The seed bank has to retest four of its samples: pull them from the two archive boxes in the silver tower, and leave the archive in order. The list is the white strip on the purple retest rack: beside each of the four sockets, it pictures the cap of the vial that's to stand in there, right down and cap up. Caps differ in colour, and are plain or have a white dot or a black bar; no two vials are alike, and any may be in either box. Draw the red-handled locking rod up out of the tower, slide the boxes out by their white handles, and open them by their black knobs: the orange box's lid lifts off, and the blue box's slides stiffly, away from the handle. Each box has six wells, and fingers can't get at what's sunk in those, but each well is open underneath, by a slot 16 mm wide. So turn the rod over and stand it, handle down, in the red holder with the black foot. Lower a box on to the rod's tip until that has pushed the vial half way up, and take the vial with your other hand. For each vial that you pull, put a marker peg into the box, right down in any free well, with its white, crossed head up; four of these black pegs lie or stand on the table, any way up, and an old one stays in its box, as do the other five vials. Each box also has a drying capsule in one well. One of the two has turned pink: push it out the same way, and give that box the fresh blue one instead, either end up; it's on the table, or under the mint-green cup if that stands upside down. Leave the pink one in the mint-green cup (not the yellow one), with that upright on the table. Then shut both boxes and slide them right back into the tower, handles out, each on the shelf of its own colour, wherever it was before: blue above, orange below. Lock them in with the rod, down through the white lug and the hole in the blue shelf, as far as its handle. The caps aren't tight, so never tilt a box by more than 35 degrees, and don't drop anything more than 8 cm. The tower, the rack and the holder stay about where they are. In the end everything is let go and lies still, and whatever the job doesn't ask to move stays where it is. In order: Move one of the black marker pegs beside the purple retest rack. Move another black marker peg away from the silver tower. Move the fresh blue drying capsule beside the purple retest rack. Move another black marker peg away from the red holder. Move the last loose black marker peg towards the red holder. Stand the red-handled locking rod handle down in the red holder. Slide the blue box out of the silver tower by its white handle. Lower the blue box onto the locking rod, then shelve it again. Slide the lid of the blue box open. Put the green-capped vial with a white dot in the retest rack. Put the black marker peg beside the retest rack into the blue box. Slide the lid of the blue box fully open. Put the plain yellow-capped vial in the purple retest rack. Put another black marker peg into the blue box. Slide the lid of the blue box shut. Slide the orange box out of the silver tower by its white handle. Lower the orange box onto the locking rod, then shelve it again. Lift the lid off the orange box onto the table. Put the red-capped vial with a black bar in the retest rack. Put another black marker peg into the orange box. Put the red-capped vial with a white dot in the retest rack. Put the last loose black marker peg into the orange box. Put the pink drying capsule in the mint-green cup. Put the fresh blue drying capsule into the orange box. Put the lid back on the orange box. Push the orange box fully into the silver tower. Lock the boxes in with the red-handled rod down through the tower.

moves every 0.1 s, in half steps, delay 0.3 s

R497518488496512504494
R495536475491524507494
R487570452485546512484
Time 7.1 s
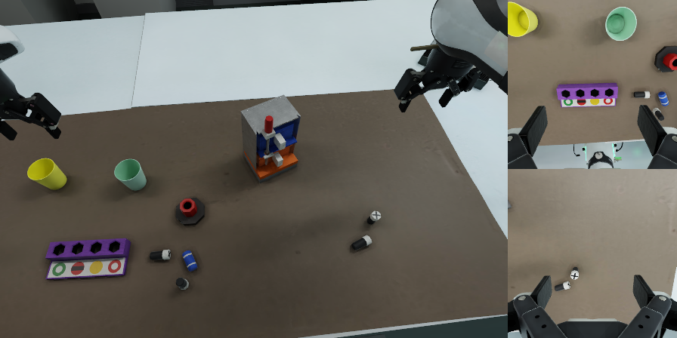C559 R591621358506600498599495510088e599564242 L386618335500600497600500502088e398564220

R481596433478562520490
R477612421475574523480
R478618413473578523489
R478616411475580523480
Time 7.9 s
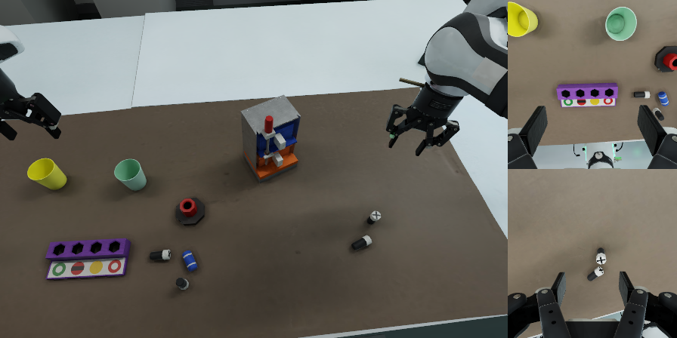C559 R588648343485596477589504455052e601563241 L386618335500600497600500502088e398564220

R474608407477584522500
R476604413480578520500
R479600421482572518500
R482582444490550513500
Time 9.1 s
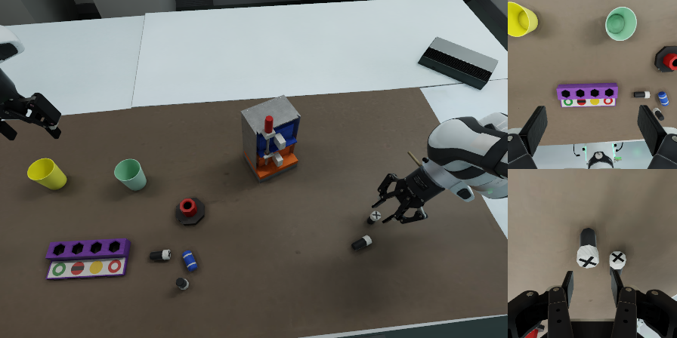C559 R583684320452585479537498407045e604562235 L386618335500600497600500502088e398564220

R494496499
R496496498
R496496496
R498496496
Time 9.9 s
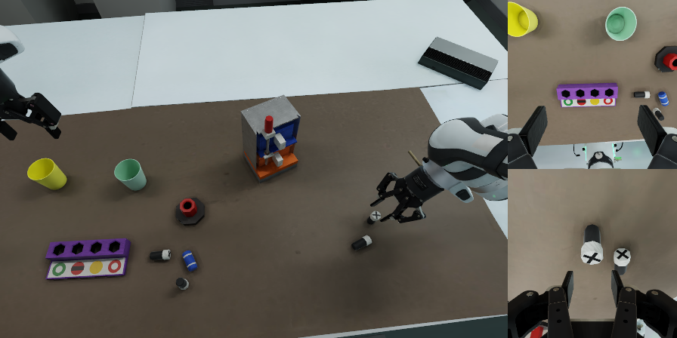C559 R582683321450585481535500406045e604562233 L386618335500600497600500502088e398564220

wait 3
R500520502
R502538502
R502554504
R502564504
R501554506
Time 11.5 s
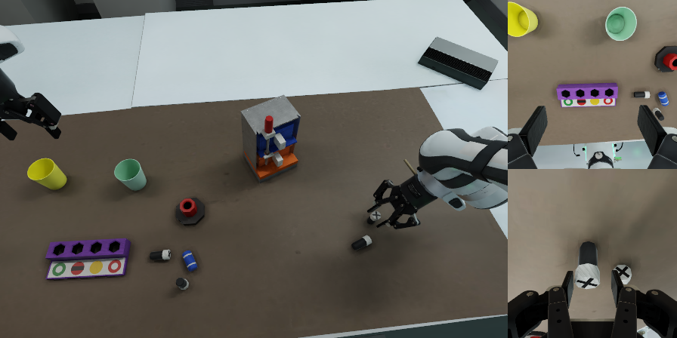C559 R582692320450585482535500406045e603563238 L386618335500600497600500502088e398564220

R498498500498500500460
R498496498498500500460
R500496496498500502472
R501498494498500502474
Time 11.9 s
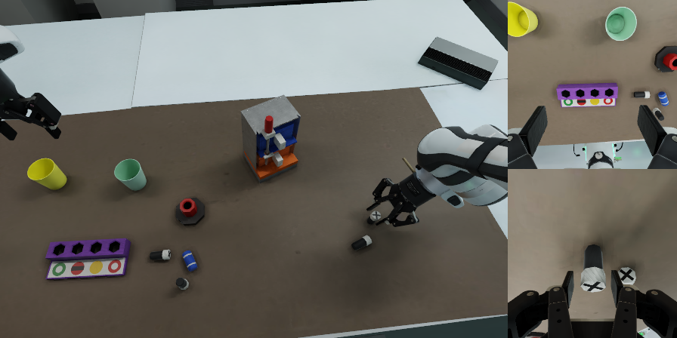C559 R582692322451585482535500406029e603563240 L386618335500600497600500502088e398564220

R500498496498500502474
R500498496498500500474
hold
hold
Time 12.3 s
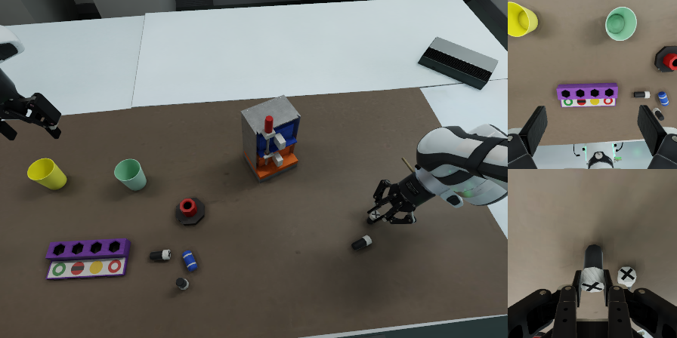C559 R582692321450585481535500406027e603563240 L386618335500600497600500502088e398564220

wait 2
R502478500
R502456500
R478442498
R458434493500498498490
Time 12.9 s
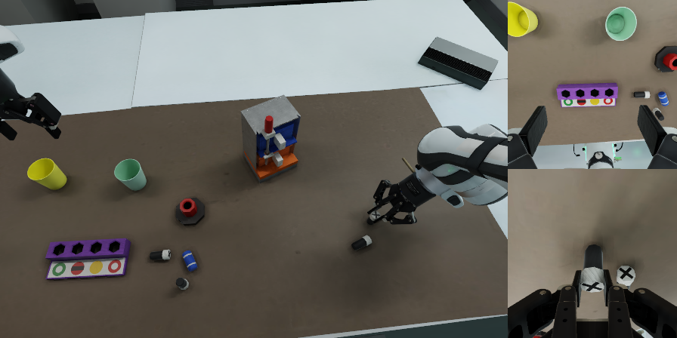C559 R582692321450584481536500407027e603563240 L386618335500600497600500502088e398564220

R411442486502494496490
R372454479503490494490
R339468478503488494490
R325480480502490496490
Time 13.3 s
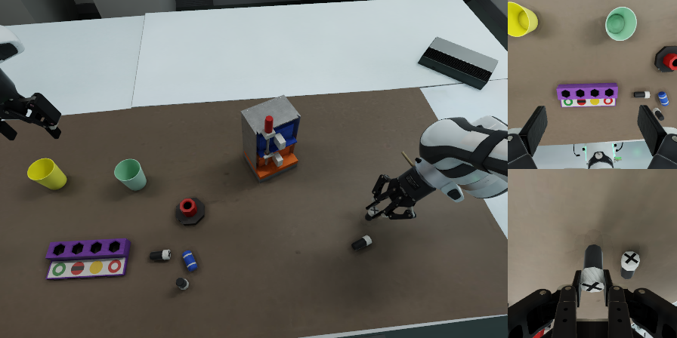C559 R577685323449583479536499407027e602563238 L386618335500600497600500502088e398564220

R326488486504492498490
R332494491506494499490
R335500497504494498490
R335506501504494498490
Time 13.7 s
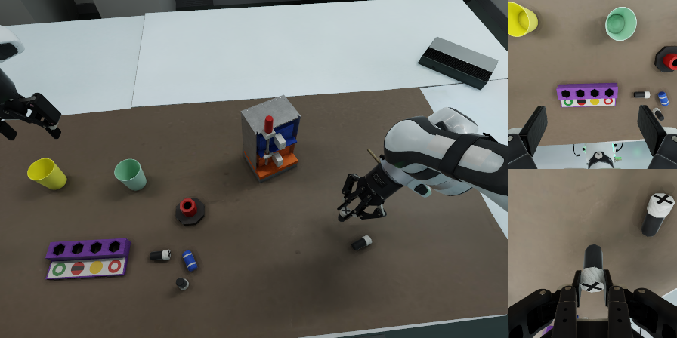C559 R550681319452584475544498410027e599562236 L386618335500600497600500502088e398564220

R332510505502494498490
R328512507502494498490
R326512508502496500490
R322510510502496500490
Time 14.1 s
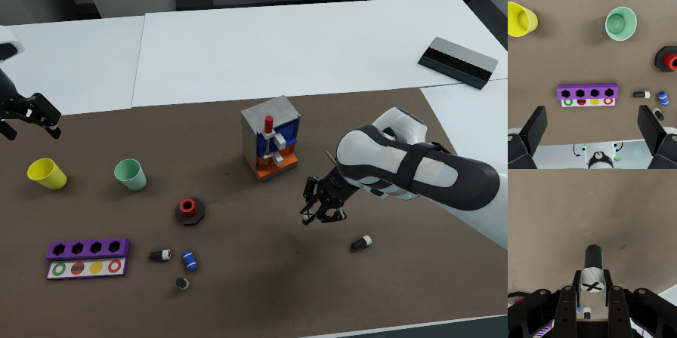C559 R525680316453584473549499413027e594563238 L386618335500600497600500502088e398564220

R322510510502496500490
R322508512502494500490
R322508512502494500490
R323510514504492498490
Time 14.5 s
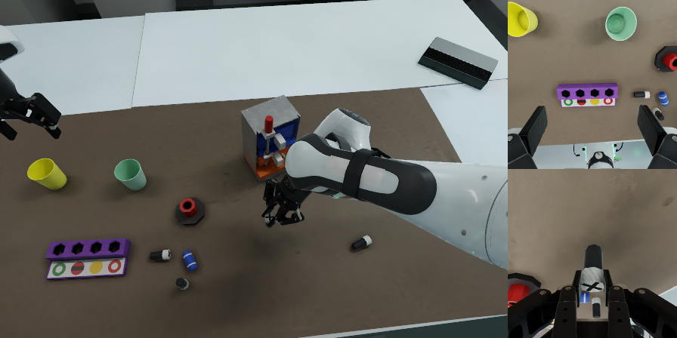C559 R499680314455584471552499415027e586567246 L386618335500600497600500502088e398564220

R325512516504492498490
R323512516504492496490
R321512518506492499490
R317512517506492499490
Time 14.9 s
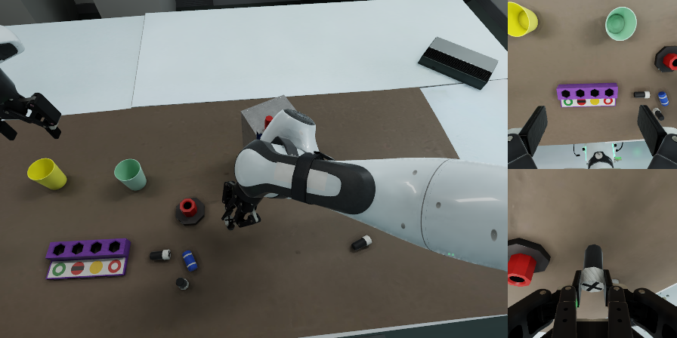C559 R473680312455584468556498417027e576573255 L386618335500600497600500502088e398564220

R317516517504490498490
R317520515504490498490
R333524517502490498490
R349528521504490500490
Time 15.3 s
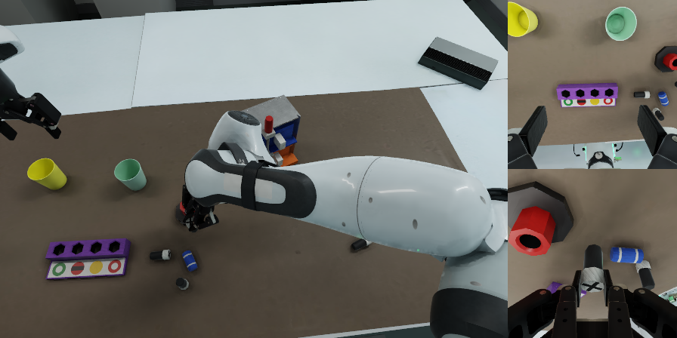C559 R447682311457584467560499420027e563585263 L386618335500600497600500502088e398564220

R394538526504494500490
R434544531
R468536531
R489522529
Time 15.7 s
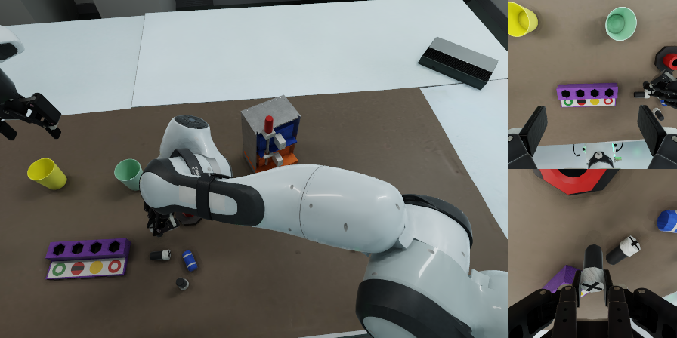C559 R425686309460584463565498424027e550600268 L386618335500600497600500502088e398564220

R495504524
R498496518506500499490
R500496516506500499490
R500496514506500499490
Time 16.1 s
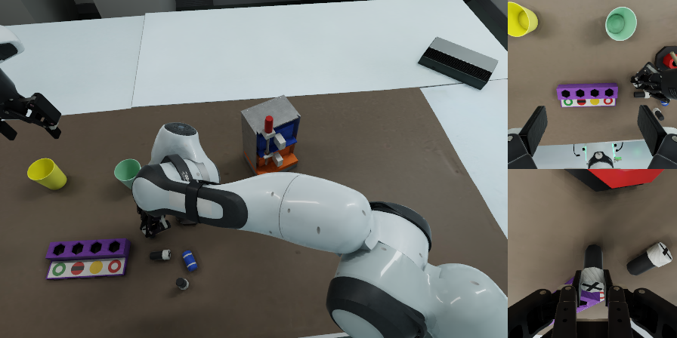C559 R421692311459583463565498424027e545609270 L386618335500600497600500502088e398564220

R500494514506500499490
R500494514506500499490
R500494514506500499490
R500494514506500499490
R499494512
R497494510
R495496506
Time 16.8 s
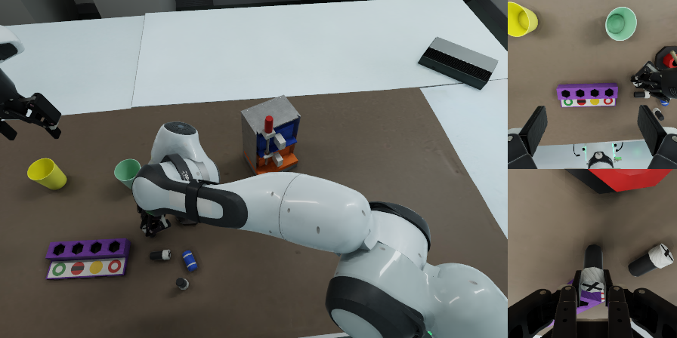C559 R421693312460584464565499424027e545610270 L386618335500600497600500502088e398564220

R496498502
hold
hold
hold
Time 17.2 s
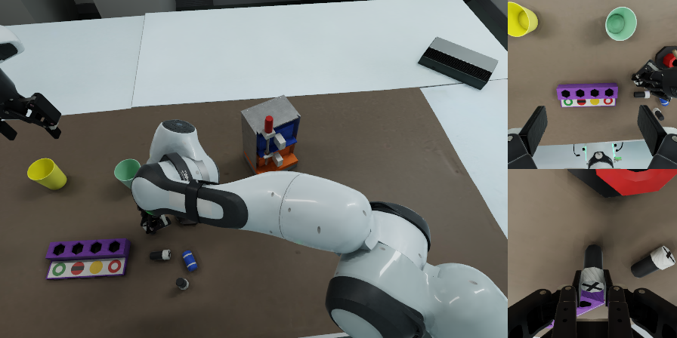C559 R421692313460585466565500424027e545610270 L386618335500600497600500502088e398564220

hold
hold
hold
hold
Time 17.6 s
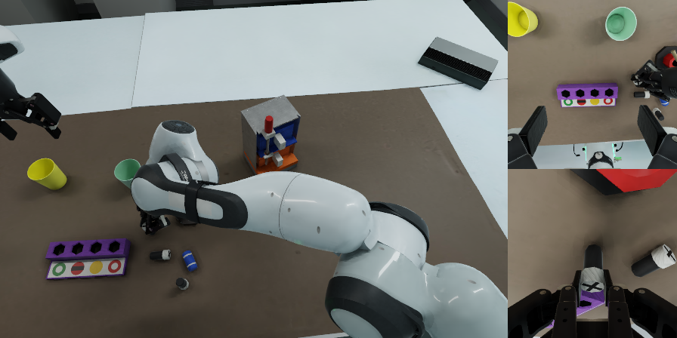C559 R421692313460585465565500424027e545610270 L386618335500600497600500502088e398564220

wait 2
R500504498
R500508498504500500490
R502508498
R502506498
R502506496502500500517
R505504494502500500517
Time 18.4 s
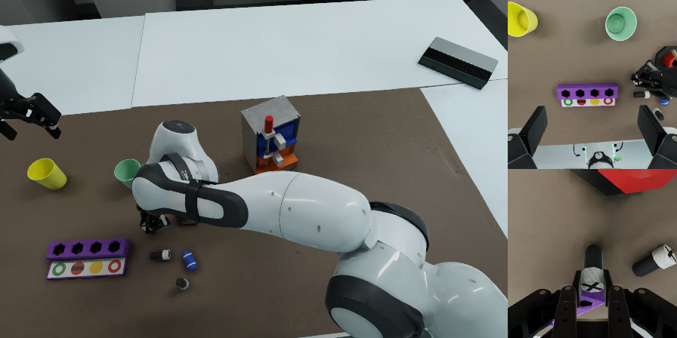C559 R421692313459585466565500424027e545610270 L386618335500600497600500502088e398564220

R505504494502500500517 L479510492498506504460
R505504494502498498511 L456518483493514505460
R507500495 L418544460486532513460
R504496496 L388568439480546518475
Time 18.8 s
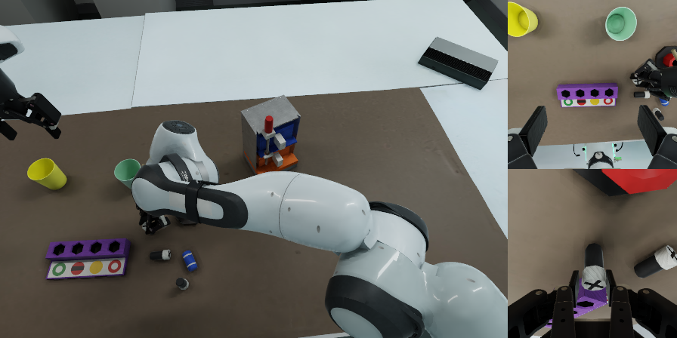C559 R420693313459585466564501423044e545610270 L386618335500600497600500502088e398564220

R510474501 L403598418473562525490
R515454506 L430618406469572527500
R533436510 L485630400468578531500
R555424512 L528634393468582531500
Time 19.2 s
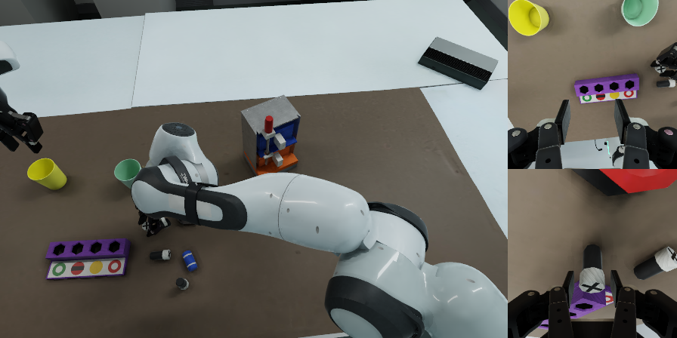C559 R420693313459585466565501424044e545610270 L373626330491599489598507482046e397564219

R603426514501498490500 L567628393470582531500
R642432512504496486500 L585620393473582529500
R674436510506494485500 L596610400475578527500
R691438506506494483500 L599604407477574528500
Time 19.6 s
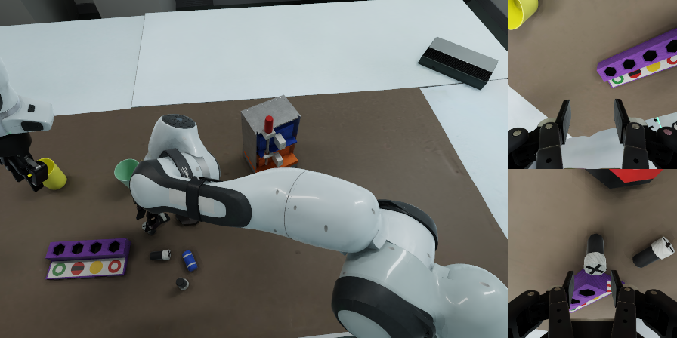C559 R423684315459585468564503423044e549603269 L373647319471593478582513445046e399563216

R699440500506494483500 L604596417479570526500
R699440498508494483500 L609592426479566524500
R697442498508494483500 L617580441481560522500
R693442498508494485500 L626570454482556520500
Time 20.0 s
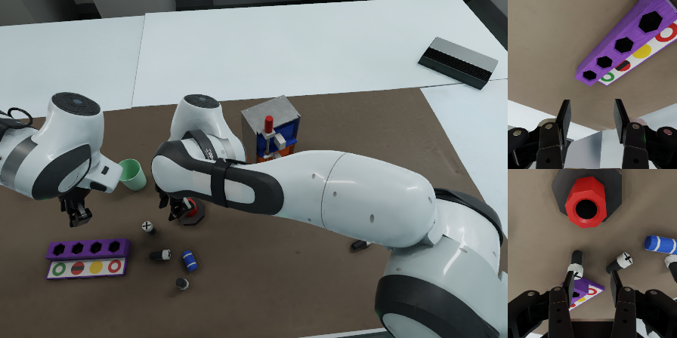C559 R445675319465589471566501425044e560588265 L391665306450584479554511417046e403563212

R691442498508496485500 L638562473484548518500
R689440499508496485500 L646556486486542519500
R687440499508496487500 L642554494488534517500
R683438501508496487500 L636550503488530517500
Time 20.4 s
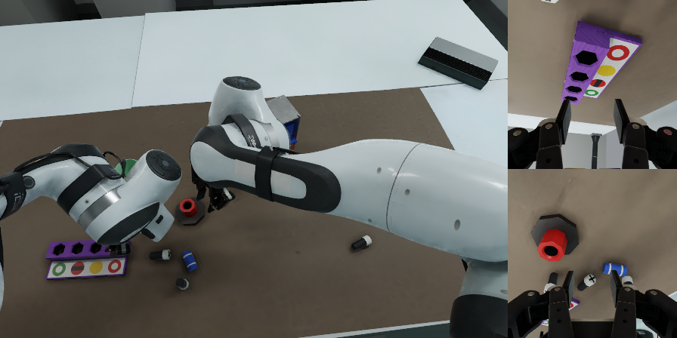C559 R472667321472593475567500426044e573575256 L412676297438577488526505404046e408563214

R681438500508494487500 L593556511492518513500
R679438500508494487500 L553562516495508509500
R677436500507496489500 L516546516497502506500
R675436502507496489500 L498526516
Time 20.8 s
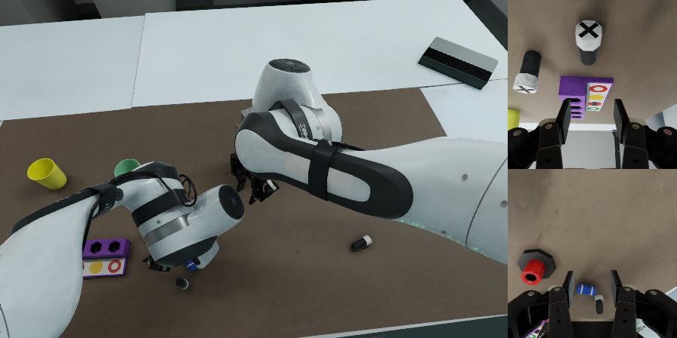C559 R498659324480596480568499427044e584567246 L433684294431573495508501400046e414566223

R675436502507496489500 L494506515
R673436502507496489500 L494494515
R671436499507496489500 L494492513
R671436499507496489500 L493492511
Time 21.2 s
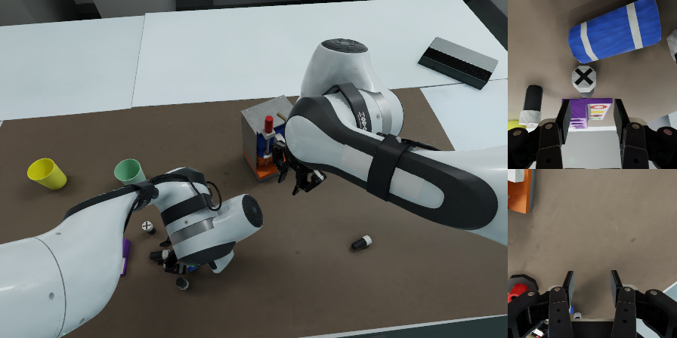C559 R524651326487598484569497428044e593563236 L436691294430571494507498400046e417570230

R669436499507494489500 L493494509
R669436501507494491500 L493496505
R665438501505496491500 L496496502
R661440500505496491500
